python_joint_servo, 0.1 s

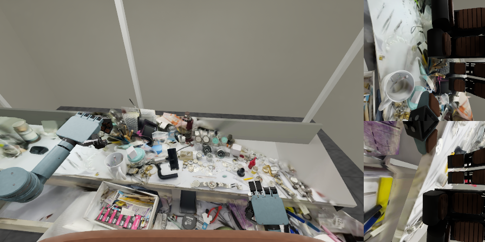R joints 114 -73 -37 36 -64 -111 -41, 383 -329 3, 52 -28 -80, -75 29 -59, 36, tips -73 -74 107, -78 -119 114, -56 -133 113, -14 -82 62, 5 -92 52. L joints -160 -38 8 117 43 -59 78, 508 330 251, 25 3 -97, 96 11 25, 35, tips -73 78 104, -74 121 111, -53 135 111, -12 83 62, 8 92 53. Torso joints 247. Base. Camera 57 0 698, 78 1 -63, 1 -100 -1
right.servo_j([1.990, -1.278, -0.639, 0.620, -1.121, -1.945, -0.711])
right.gripper.move(0.036)
right.move_thumb(-0.073, -0.074, 0.107)
right.move_index(-0.078, -0.119, 0.114)
right.move_middle(-0.056, -0.133, 0.113)
right.move_ring(-0.014, -0.082, 0.062)
right.move_little(0.005, -0.092, 0.052)
left.servo_j([-2.788, -0.666, 0.131, 2.042, 0.754, -1.033, 1.367])
left.gripper.move(0.035)
left.move_thumb(-0.073, 0.078, 0.104)
left.move_index(-0.074, 0.121, 0.111)
left.move_middle(-0.053, 0.135, 0.111)
left.move_ring(-0.012, 0.083, 0.062)
left.move_little(0.008, 0.092, 0.053)
torso.move(0.247)
base.move(0.000, 0.000, 0.000)

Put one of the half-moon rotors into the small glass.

right.servo_j([1.985, -1.283, -0.641, 0.604, -1.116, -1.943, -0.702])
right.gripper.move(0.037)
right.move_thumb(-0.072, -0.075, 0.107)
right.move_index(-0.077, -0.118, 0.114)
right.move_middle(-0.056, -0.132, 0.113)
right.move_ring(-0.014, -0.081, 0.062)
right.move_little(0.005, -0.092, 0.053)
left.gripper.move(0.036)
left.move_index(-0.074, 0.120, 0.110)
